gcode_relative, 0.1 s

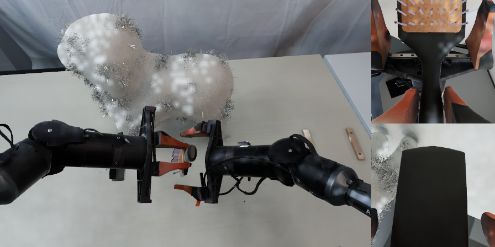R 253 -52 176, 38 73 -57, -91 19 -37, 99. L 223 -41 260, 0 -93 -38, 91 -15 38, 23. Camera 1 0 701, 55 -11 -83, -14 -99 3

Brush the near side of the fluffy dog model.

T1 G91 G1 X0.0 Y0.0 Z0.0 A0.0 B0.0 C0.0 S95.6
T2 G91 G1 X0.0 Y0.0 Z0.0 A0.1 B0.2 C0.2 S0.0
